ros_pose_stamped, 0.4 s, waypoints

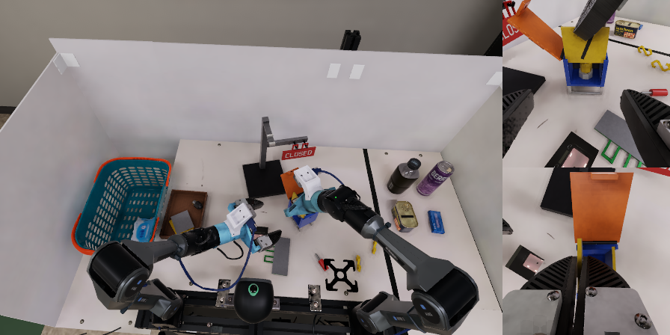R 297 -89 153, 45 27 -85, 51 -86 0, 5. L 246 6 117, 48 -80 -35, -86 -52 0, 96. Camera -142 44 952, 57 2 -82, 6 -100 1
right_pose: {position: {x: 0.2970, y: -0.0895, z: 0.1535}, orientation: {x: -0.928, y: -0.253, z: -0.264, w: 0.072}}
right_gripper: {position: 0.0046}
left_pose: {position: {x: 0.2459, y: 0.0056, z: 0.1173}, orientation: {x: 0.717, y: -0.403, z: 0.494, w: 0.281}}
left_gripper: {position: 0.0961}

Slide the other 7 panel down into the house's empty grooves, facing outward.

right_pose: {position: {x: 0.2970, y: -0.0896, z: 0.1227}, orientation: {x: -0.929, y: -0.251, z: -0.262, w: 0.072}}
right_gripper: {position: 0.0000}
left_pose: {position: {x: 0.2461, y: 0.0056, z: 0.1176}, orientation: {x: 0.717, y: -0.403, z: 0.494, w: 0.281}}
left_gripper: {position: 0.0966}
